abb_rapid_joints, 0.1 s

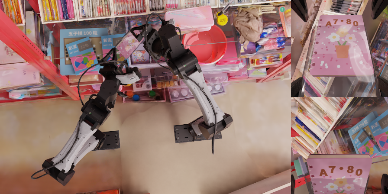R joints 25 85 102 -53 -20 76, 335 -6 373, 54 63 -55, -35 -42 -83, 98. L joints -41 51 59 -23 -22 55, 275 78 357, 93 -29 -23, -34 -41 -84, 81. Camera -99 16 1636, 17 -2 -99, -9 -100 0
T_ROB_R: MoveAbsJ [25.2,84.6,102.1,-53.3,-19.9,75.9], vmax, fine, tool0;
T_ROB_R: g_MoveTo 97.6;
T_ROB_L: MoveAbsJ [-40.7,50.7,59.3,-23.4,-22.1,54.6], vmax, fine, tool0;
T_ROB_L: g_MoveTo 81.0;

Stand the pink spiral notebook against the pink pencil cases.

T_ROB_R: MoveAbsJ [25.9,86.6,101.7,-50.3,-19.0,76.8], vmax, fine, tool0;
T_ROB_R: g_MoveTo 97.7;
T_ROB_L: g_MoveTo 66.1;
